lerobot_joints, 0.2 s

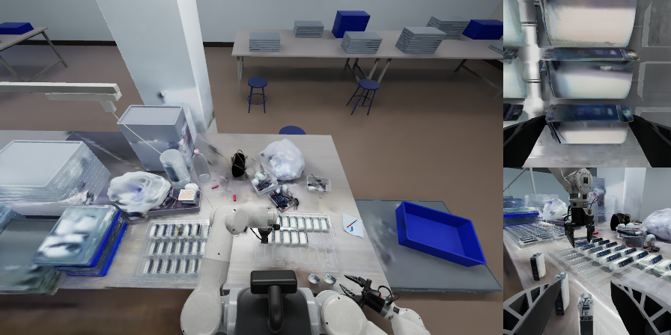R joints 17 37 -60 -80 74 -46 82, 147 -388 124, 60 78 -16, 79 -61 -3, 50. L joints 165 100 -119 -75 -90 30 -26, 409 -11 35, 0 0 -100, -100 3 0, 79. Camera -46 59 1202, 64 0 -76, 1 -100 0
{"right_j1.pos": 17.2, "right_j2.pos": 37.2, "right_j3.pos": -59.8, "right_j4.pos": -79.9, "right_j5.pos": 73.7, "right_j6.pos": -46.1, "right_j7.pos": 81.8, "right_grip.pos": 63, "left_j1.pos": 165.3, "left_j2.pos": 99.7, "left_j3.pos": -119.3, "left_j4.pos": -75.4, "left_j5.pos": -89.9, "left_j6.pos": 30.1, "left_j7.pos": -25.7, "left_grip.pos": 100}

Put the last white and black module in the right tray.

{"right_j1.pos": 17.2, "right_j2.pos": 37.2, "right_j3.pos": -59.8, "right_j4.pos": -79.9, "right_j5.pos": 73.7, "right_j6.pos": -46.1, "right_j7.pos": 81.8, "right_grip.pos": 63, "left_j1.pos": 165.2, "left_j2.pos": 99.8, "left_j3.pos": -119.1, "left_j4.pos": -75.3, "left_j5.pos": -89.9, "left_j6.pos": 30.3, "left_j7.pos": -25.9, "left_grip.pos": 100}
